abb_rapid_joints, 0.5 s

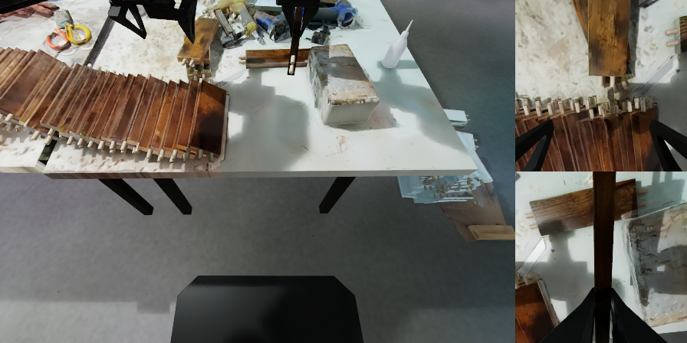R joints -93 9 95 -68 -103 -67 73, 682 -49 133, 13 -2 -99, -15 -99 0, 14. L joints 87 -35 -89 82 88 38 -76, 684 208 124, 24 -3 -97, -15 -99 -1, 99. Torso joints 140. Base. Camera 219 27 382, 50 0 -87, 0 -100 0
T_ROB_R: MoveAbsJ [-92.9,9.4,95.3,-68.5,-102.8,-67.4,73.3], vmax, fine, tool0;
T_ROB_R: g_MoveTo 14.1;
T_ROB_L: MoveAbsJ [87.2,-35.3,-88.9,81.9,87.9,38.2,-75.5], vmax, fine, tool0;
T_ROB_L: g_MoveTo 99.0;
Set_torso [140.0];
Set_base [0.0,0.0,0.0];

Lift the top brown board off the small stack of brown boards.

T_ROB_R: g_MoveTo 0.0;
Set_base [23.8,-7.0,0.0];
